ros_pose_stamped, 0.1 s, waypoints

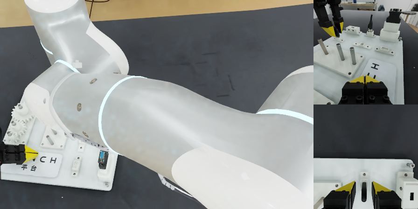R 620 142 44, 0 0 -100, -19 -98 0, 25. L 493 281 27, 16 -73 -66, -98 -21 -1, 0. Camera 158 -1 762, 53 -5 -85, -8 -100 0
right_pose: {position: {x: 0.6200, y: 0.1422, z: 0.0439}, orientation: {x: -0.995, y: 0.097, z: 0.000, w: 0.002}}
right_gripper: {position: 0.0252}
left_pose: {position: {x: 0.4931, y: 0.2807, z: 0.0274}, orientation: {x: 0.707, y: -0.574, z: 0.322, w: 0.257}}
left_gripper: {position: 0.0000}

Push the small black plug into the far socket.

right_pose: {position: {x: 0.6192, y: 0.1419, z: 0.0421}, orientation: {x: -0.995, y: 0.096, z: 0.000, w: 0.001}}
right_gripper: {position: 0.0250}
left_pose: {position: {x: 0.4910, y: 0.2817, z: 0.0245}, orientation: {x: 0.709, y: -0.572, z: 0.320, w: 0.259}}
